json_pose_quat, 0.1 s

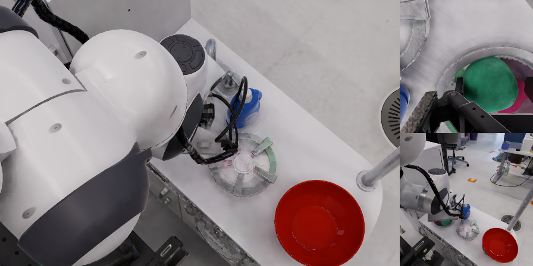R 545 99 16, -2 7 -100, -72 69 6, 74. Camera 322 -206 1036, 23 24 -94, 72 -69 0
{"arm": {"position": [0.545, 0.099, 0.016], "rotation": [0.006, -0.394, 0.918, 0.037], "gripper": 0.074}}

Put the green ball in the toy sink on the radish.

{"arm": {"position": [0.545, 0.098, 0.019], "rotation": [0.007, -0.393, 0.919, 0.036]}}
